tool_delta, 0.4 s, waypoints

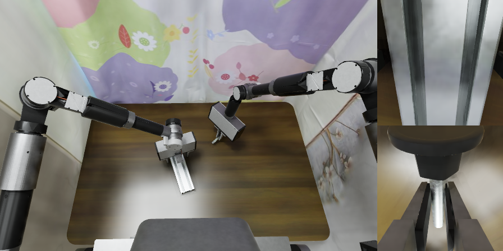R 139 869 419, -11 99 -9, 64 0 -77, 9. L -50 882 324, 0 100 -1, -95 -1 -32, 81. Camera 904, 0 88 48, 100 0 0

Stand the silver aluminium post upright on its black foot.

R500501502500500500492 L500500502500500500501
